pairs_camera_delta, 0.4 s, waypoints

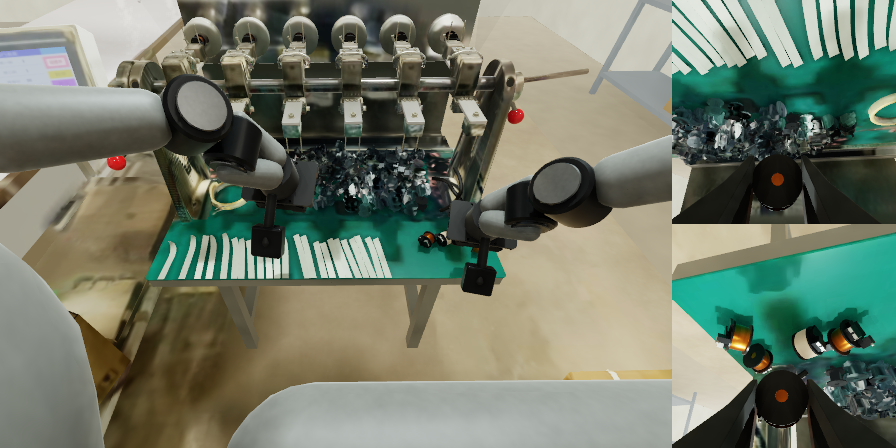R 240 22 603, 12 26 96, -97 -16 16, 30. L -72 -39 555, 8 25 97, -99 -11 11, 29. Base. Camera 534, -1 -70 -71

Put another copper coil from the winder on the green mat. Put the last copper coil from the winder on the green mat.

R: position x=+10 y=+10 z=+11 rotation rx=+0.0 ry=-1.0 rz=-0.6 grip=-30 | L: position x=+20 y=+7 z=+0 rotation rx=+0.1 ry=-1.4 rz=-1.1 grip=-29 | base forward=+0 left=+0 turn_left=+0.0
